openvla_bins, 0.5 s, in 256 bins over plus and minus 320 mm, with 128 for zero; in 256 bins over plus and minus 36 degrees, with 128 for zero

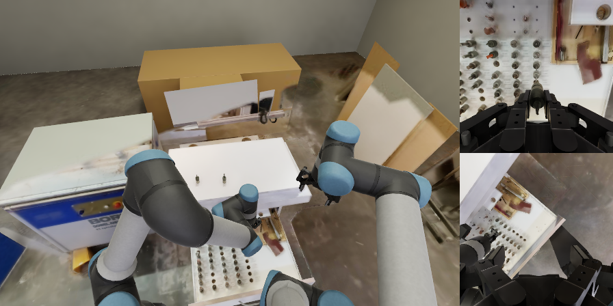R 292 149 788, 0 71 71, 77 45 -44, 85. L 80 369 1076, 2 75 66, 98 -13 13, 17. Camera 987, 0 -69 -73

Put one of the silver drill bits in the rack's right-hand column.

128 128 128 128 128 128 255 135 186 118 128 128 128 0
